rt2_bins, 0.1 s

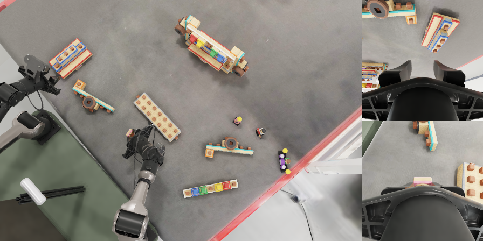R 259 11 69, -4 66 -75, 97 20 13, 30. L 194 354 213, 59 16 -79, -26 97 0, 44. Camera 304 -226 1498, 10 10 -99, 74 -68 0

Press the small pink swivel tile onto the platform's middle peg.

0 129 127 130 121 120 136 203 128 128 128 128 128 128 123
